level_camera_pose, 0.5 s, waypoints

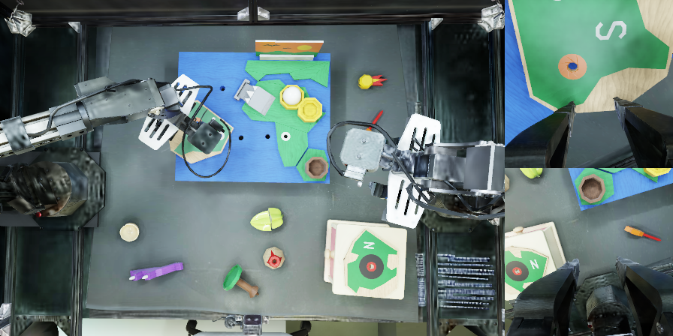R 194 571 23, -20 98 3, 27 2 96, 33. L -181 751 150, -3 100 2, -56 0 -83, 35. Camera 861, -2 100 5, 100 2 0
R548643256480598503527502596033 L455688288497600502444500417035

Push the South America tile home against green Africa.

R549643256480598503527502596034 L447687294498600502445501417035
